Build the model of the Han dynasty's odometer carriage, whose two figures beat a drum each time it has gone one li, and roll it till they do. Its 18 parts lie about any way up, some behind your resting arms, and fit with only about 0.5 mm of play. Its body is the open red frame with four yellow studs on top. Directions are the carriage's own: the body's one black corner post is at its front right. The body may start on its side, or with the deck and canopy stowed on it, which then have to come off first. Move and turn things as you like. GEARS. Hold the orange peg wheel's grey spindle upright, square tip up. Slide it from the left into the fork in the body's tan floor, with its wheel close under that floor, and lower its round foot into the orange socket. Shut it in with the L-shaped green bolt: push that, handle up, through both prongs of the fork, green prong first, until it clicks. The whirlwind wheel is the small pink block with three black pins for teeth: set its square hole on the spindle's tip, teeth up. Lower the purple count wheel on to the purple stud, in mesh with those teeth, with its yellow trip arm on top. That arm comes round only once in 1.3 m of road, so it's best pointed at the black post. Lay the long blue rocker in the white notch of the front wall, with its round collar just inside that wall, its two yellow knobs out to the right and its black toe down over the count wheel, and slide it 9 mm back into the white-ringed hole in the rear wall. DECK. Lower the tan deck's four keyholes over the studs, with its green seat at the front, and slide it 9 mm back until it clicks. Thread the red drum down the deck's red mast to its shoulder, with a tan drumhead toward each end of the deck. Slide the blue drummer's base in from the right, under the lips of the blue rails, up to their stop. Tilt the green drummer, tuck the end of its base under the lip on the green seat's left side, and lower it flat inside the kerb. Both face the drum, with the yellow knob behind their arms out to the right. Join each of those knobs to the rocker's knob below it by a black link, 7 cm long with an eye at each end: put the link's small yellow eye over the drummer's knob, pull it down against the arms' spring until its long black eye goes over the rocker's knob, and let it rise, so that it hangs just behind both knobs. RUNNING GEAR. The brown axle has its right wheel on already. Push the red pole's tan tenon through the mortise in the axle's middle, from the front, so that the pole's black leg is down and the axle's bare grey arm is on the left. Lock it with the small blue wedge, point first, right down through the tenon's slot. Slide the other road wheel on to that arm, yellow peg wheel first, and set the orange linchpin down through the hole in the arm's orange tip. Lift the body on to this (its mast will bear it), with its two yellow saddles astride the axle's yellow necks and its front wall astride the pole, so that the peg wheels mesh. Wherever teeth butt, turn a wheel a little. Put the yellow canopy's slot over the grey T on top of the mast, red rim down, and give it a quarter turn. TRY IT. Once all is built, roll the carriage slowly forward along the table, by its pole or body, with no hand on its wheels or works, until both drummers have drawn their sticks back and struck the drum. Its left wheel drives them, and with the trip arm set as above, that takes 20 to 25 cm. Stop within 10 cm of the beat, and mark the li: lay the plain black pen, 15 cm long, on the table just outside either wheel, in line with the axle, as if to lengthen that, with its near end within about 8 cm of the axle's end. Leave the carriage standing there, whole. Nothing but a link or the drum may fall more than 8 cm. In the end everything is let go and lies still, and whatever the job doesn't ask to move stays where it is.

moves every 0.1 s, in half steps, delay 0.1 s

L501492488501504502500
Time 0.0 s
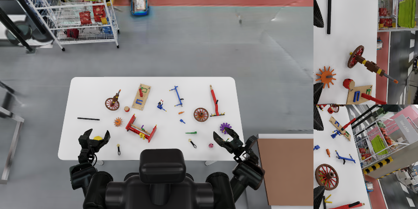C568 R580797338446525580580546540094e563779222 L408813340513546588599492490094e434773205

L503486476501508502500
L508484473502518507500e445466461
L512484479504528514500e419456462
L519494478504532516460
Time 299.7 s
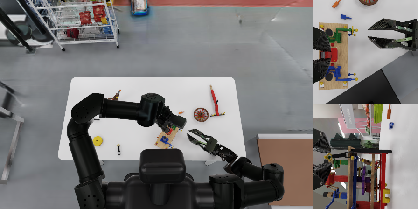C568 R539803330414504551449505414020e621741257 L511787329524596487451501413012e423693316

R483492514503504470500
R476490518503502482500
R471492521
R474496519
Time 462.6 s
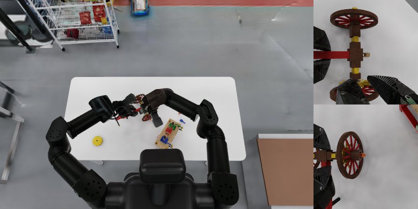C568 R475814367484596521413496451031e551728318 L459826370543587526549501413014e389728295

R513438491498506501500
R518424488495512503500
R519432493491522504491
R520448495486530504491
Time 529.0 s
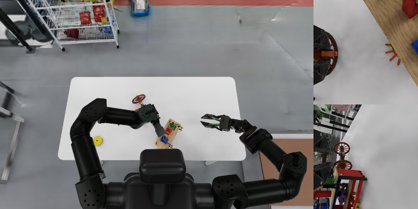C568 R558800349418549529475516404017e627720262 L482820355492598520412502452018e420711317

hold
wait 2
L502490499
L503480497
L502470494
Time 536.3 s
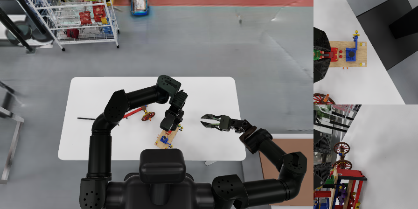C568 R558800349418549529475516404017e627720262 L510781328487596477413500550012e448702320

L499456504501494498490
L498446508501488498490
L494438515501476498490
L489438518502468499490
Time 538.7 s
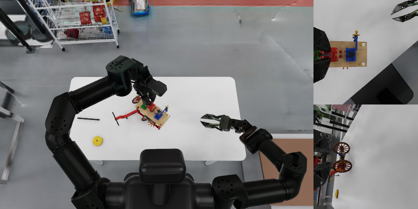C568 R558800349418549529475516404017e627720262 L486743352520597485441499419012e411672304

L479480523501462498490
L476482526502462499490
L474486526502462499490
L476488526502462499490
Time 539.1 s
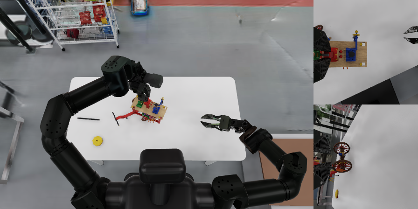C568 R558800349418549529475516404017e627720262 L481741357524597491466500406012e409671302

L476492526501462498490
L476494526502462499490e494508500
L476496526502460499490e493512504
L480500526501462498490
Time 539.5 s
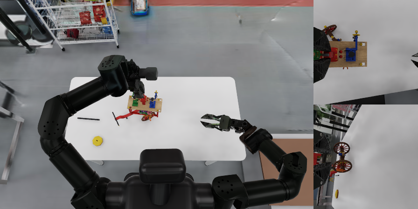C568 R558800349418549529475516404017e627720262 L475742362525597499494500400012e408671301

L481506524501464498490
L478510527502462499490
L480516526502462499490
L480522526501462498490
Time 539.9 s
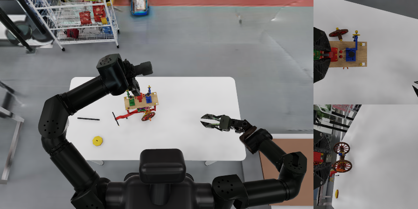C568 R558800349418549529475516404017e627720262 L470745367524597506522501403012e408673302

L480538526501462498490
L483546522501466496490
L492528512501480496490
L497524510501492496490
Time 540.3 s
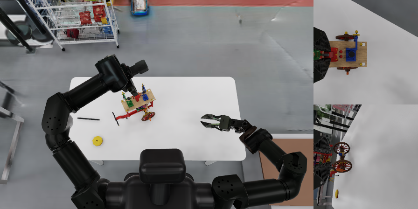C568 R558800349418549529475516404017e627720262 L465756371521597512547501412012e407680306

L501524511
L500530506
L498524506e500498500
L500514506e502492499
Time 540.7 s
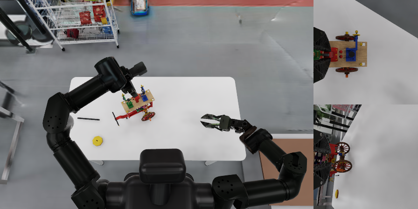C568 R558800349418549529475516404017e627720262 L464762372522597512548500412012e406683307

L498506506
L502504507
L505506504
L505508504
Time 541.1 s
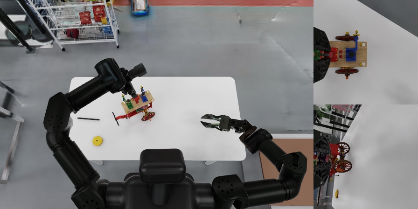C568 R558800349418549529475516404017e627720262 L464765373521597513548501412012e406683307

L503508505
L503506503
L503498503e502492499
L505494504e504490499
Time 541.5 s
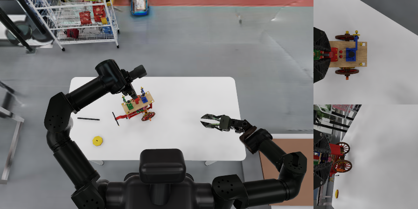C568 R558800349418549529475516404017e627720262 L464767373522597513548501412012e406685307

L503492503
L503492503
L503492503
L503492503
L503492503
L503494503
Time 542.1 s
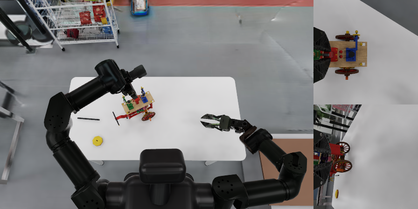C568 R558800349418549529475516404017e627720262 L464767373522597513548501412012e406684307

L503496503
L504498501
hold
hold
hold
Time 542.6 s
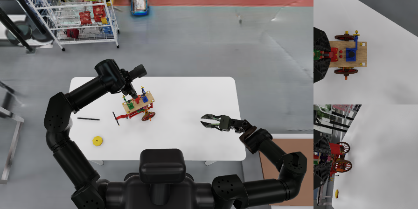C568 R558800349418549529475516404017e627720262 L464767373522597513548501412012e406683307

hold
L502500501
L504498499
L504500501
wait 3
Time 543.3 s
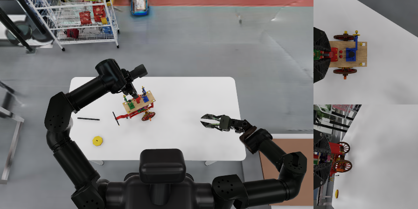C568 R558800349418549529475516404017e627720262 L465766373523597513548501412012e406683307

hold
hold
L498502499500502500490
hold
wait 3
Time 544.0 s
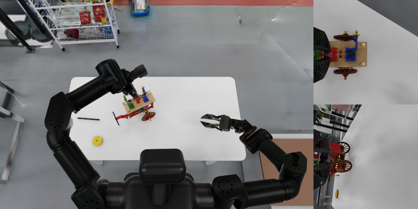C568 R558800349418549529475516404017e627720262 L465767373523597513547501412012e406683307

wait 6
L498500499
L498502499
L500504500
L500508500
L500510500
L501510498
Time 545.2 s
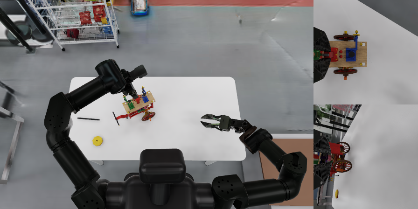C568 R558800349418549529475516404017e627720262 L465767373523597513547501412012e406684307

L500510500
L500510500
L500510500
L498506499
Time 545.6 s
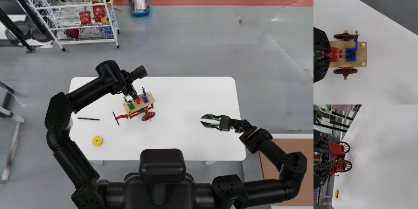C568 R558800349418549529475516404017e627720262 L465769373523597513547501412012e406684307

L500504500
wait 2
L500506500
L499508502
L499508502
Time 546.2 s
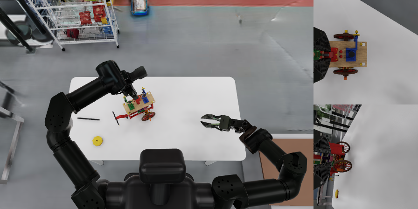C568 R558800349418549529475516404017e627720262 L465770373523597513547501412012e406685307

L499508502
L499508502500502500490
L499508502
L500506500
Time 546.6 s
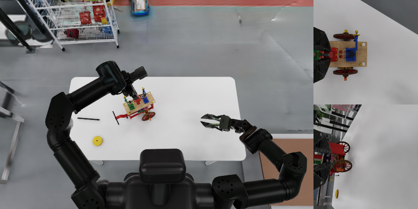C568 R558800349418549529475516404017e627720262 L465771373523596513546501411012e406686307

L501506498
L498504499
L498504499
L499504498
L499506498
L498504499
L498504499
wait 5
L499502498498500499514
L499502498498500499511
L499502498499500502509
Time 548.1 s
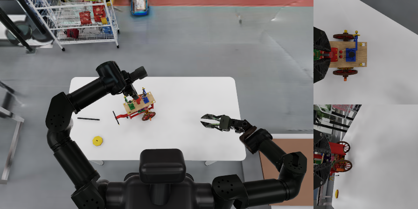C568 R558800349418549529475516404017e627720262 L464772373523597513546501411019e406686307

L502496501
L504496501
L502496501
hold
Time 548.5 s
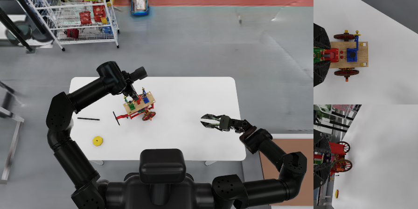C568 R558800349418549529475516404017e627720262 L464772374522597513546501411022e406686307

L501490498
L497482497
L495472496
L490466497
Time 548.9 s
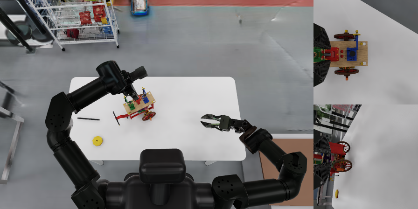C568 R558800349418549529475516404017e627720262 L464769373523597512546501411022e406684307

L488456497
L487450496
L490468499
L493490502
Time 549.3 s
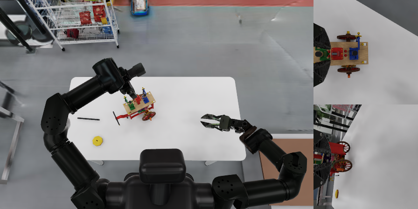C568 R558800349418549529475516404017e627720262 L463761372523597513546501411022e405681305

L496502499
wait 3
L488488492
L477472487
L459480476501502498500
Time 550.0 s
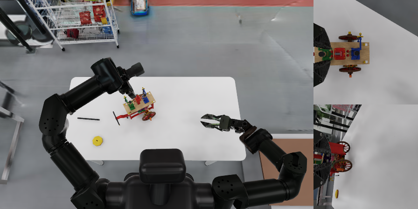C568 R558800349418549529475516404017e627720262 L461759371523597512546501411022e403680303

L448498464501504498500
L452510465
L460516466500504500540
L454526464500506500540
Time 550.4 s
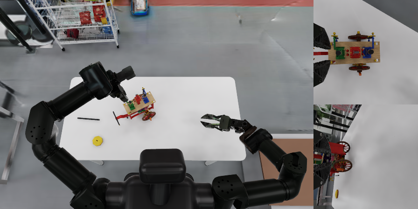C568 R558800349418549529475516404017e627720262 L451759364524596512544501410030e393681295

L451532461500504500540
L453536461500504500527
L454538464500504500516
L455538462498504499508
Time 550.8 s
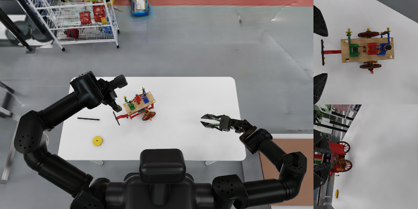C568 R558800349418549529475516404017e627720262 L441765358524596512542501409071e385684288

L455540462
L455542462500502500500
L457542463500504500500
L459542463
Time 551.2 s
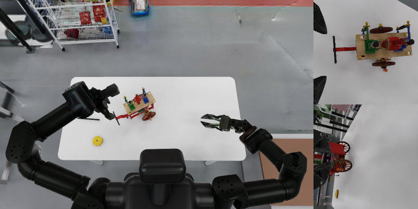C568 R558800349418549529475516404017e627720262 L431773350524597511540501408076e377690279

L459544463
L460544464498504499500
L460544464
L459548463e478552448
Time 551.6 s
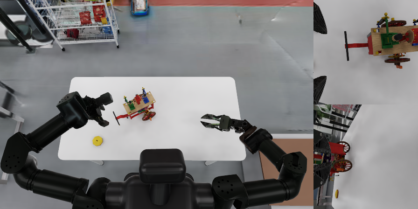C568 R558800349418549529475516404017e627720262 L421783343524597510538501407076e371699268

L460546464500502500500e480552446
L462548464499504498500
L462548466
L460552464498502499500
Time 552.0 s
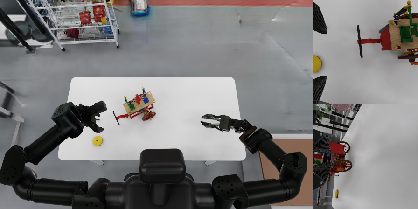C568 R558800349418549529475516404017e627720262 L413792336524596510536501407076e367708258

L462552464
L464552465498504499500
L464552465
L462554466498502499500
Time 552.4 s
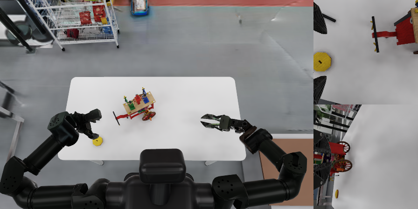C568 R558800349418549529475516404017e627720262 L406801331524597510534501406076e366714250

L462556466
L462556466498502499500
L468552472
L477546479500502500500
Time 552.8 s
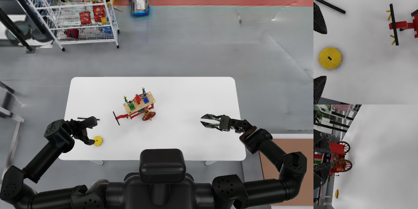C568 R558800349418549529475516404017e627720262 L399811325525597509532500405076e366717243

L482536482
L485530485
L490520491e499492504
L493518494e498490508
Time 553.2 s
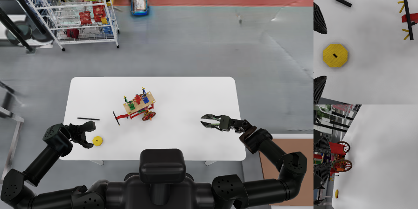C568 R558800349418549529475516404017e627720262 L395818322525597509531500405076e367718241

L496516499
L498516499
L499516498
L499516498
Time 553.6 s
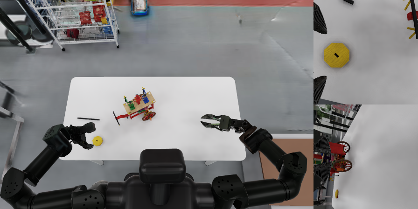C568 R558800349418549529475516404017e627720262 L394821321525597509531501405076e366717242

L499516498
L501512498
L501506498
hold
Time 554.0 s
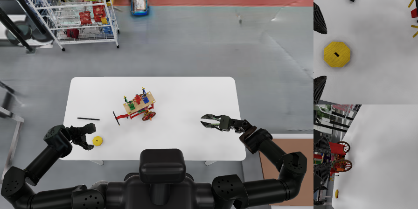C568 R558800349418549529475516404017e627720262 L394824321525597508531500405076e366717243

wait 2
L503516503500504500500
L507532504
L508542500
L509540498
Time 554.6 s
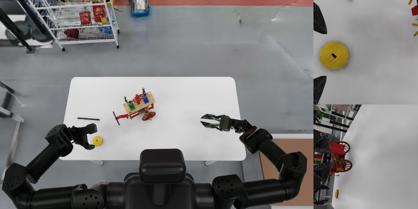C568 R558800349418549529475516404017e627720262 L395828322525596509530501405076e366716247

L507534498
L503520497
L503516497
L504516501
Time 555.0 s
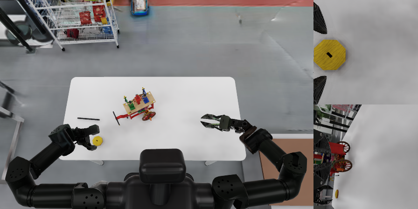C568 R558800349418549529475516404017e627720262 L397833322525597508530500405076e367715252

L504516499
L502516499
L502512499
L502512501
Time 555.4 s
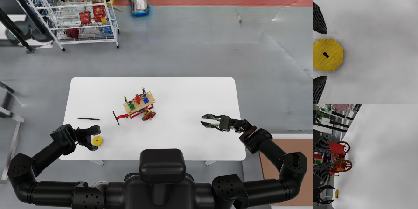C568 R558800349418549529475516404017e627720262 L398836322525597508530500405076e367715255

L504514501
L502510499
L501504498500500500460
L500502500500500500460
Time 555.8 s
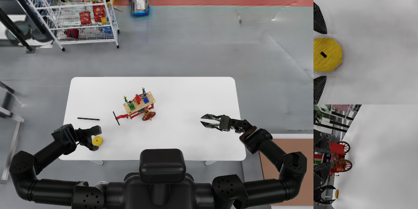C568 R558800349418549529475516404017e627720262 L398838322525597508530500404073e367715257

L500502500500500500460
L500502500500500500460
L500500500500500500460
L500500500500500500460
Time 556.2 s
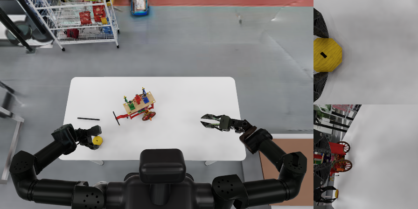C568 R558800349418549529475516404017e627720262 L398838322525597508530500405061e367715257

L500502500
L500500500
L498500499
L499500498
L501496498
L498490499
L500480500
L501472504
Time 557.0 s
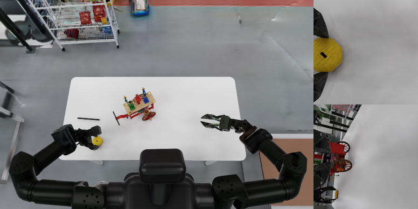C568 R558800349418549529475516404017e627720262 L398837321525597508530500404061e367715256

L505456510500498500490
L511442513502496501490
L525420528502488499490
L538408534502480499490
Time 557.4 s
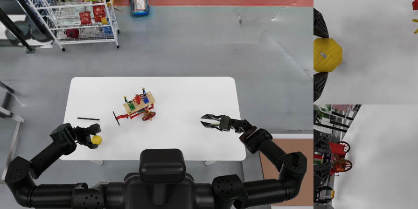C568 R558800349418549529475516404017e627720262 L399829322524597507533499406061e366715251

L549400545504478499490
L555402547502478499490
L556404551502480501490
L557406554504480501490
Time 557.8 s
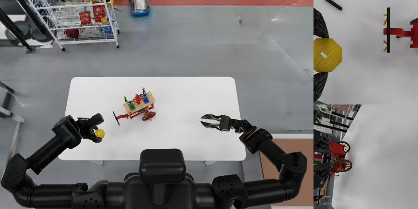C568 R558800349418549529475516404017e627720262 L410809330523597511550498414062e367711256

L557410554504478501490
L557410556504478501490
L556412558503478503490e526466576
L556414558502478501490e532470576
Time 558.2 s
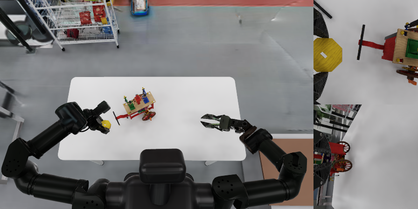C568 R558800349418549529475516404017e627720262 L420794338520597515563499422062e370703268

L563418556502478499490
L558418558502474501490
L562420559502474501490
L561422561502474501490
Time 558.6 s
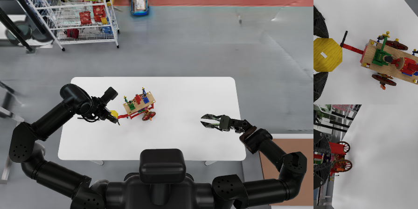C568 R558800349418549529475515404017e627720262 L433779348517597518575499434061e378696283

L564428560502474501490
L564430560502474501490
L557444554502476501490
L548456549502478501490
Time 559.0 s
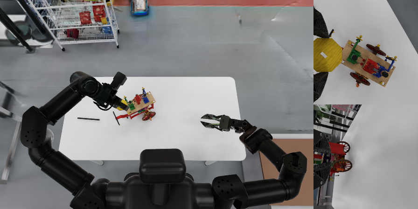C568 R558800349418549529475515404017e627720262 L447765359513597521586500449061e390685294

L544462542500480500490
L550474543500478500490
L553488548502478501490
L548498543499480502490
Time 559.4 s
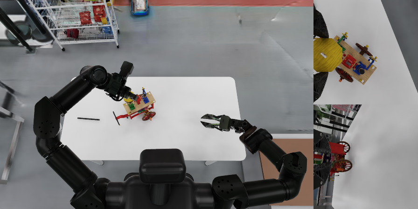C568 R558800349418549529475515404017e627720262 L457759368509597523593500463061e400679301

L526498524500488500490
L515516515
L511528512500496500490
L517532507
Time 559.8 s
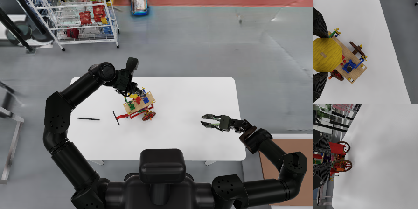C568 R558800349418549529475515404017e627720262 L463761373507597524595500470061e407678304

L513524506
L509518507
L507514504
L506512502
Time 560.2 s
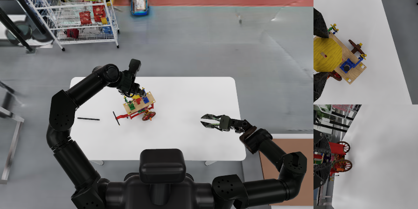C568 R558800349418549529475515404017e627720262 L464766374506597523596501471061e409680307

L504512499
L504514499
L504514499
L504510501
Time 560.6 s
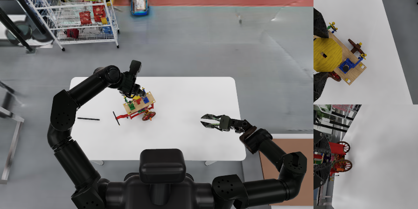C568 R558800349418549529475515404017e627720262 L465769374506597523596501471061e409681307

L502504501
Le494510500
L504496501
L504496501
